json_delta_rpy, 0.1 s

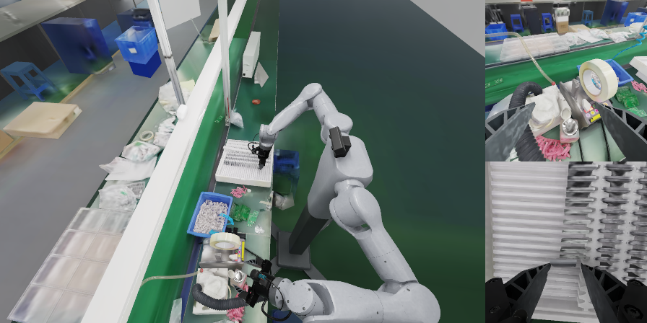R 317 -244 89, 9 18 -98, 2 -98 -17, 39. L 354 406 289, 74 -30 -60, -36 -93 1, 78. Camera 331 566 1117, 8 -63 -77, -99 -12 0

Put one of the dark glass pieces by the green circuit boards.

{"right": {"position": {"x": 0.3, "y": 0.0, "z": -0.8}, "grip": 0.51}}
